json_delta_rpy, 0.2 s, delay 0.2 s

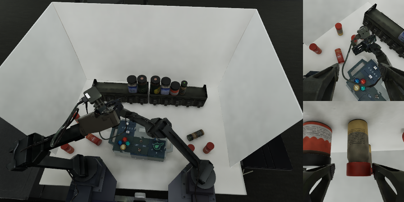R 356 331 91, 14 80 -58, -98 18 0, 65. L 184 187 449, 50 47 -73, 69 -72 0, 66. Camera -161 -48 1096, 54 3 -84, 5 -100 0

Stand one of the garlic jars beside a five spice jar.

{"right": {"position": {"x": 0.6, "y": 0.1, "z": 0.7}, "grip": 0.93}, "left": {"grip": 1.00}}
